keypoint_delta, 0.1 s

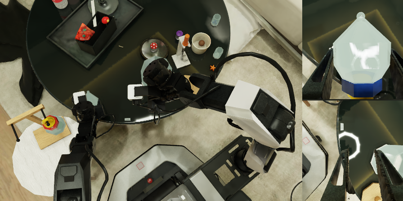R -24 777 239, -57 82 9, -2 -12 99, 30. L -245 954 274, -17 65 74, 97 0 22, 66. Camera 992, 0 96 29, 100 0 0

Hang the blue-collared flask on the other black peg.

R500500500500500505500501496 L501486500486500498515501505
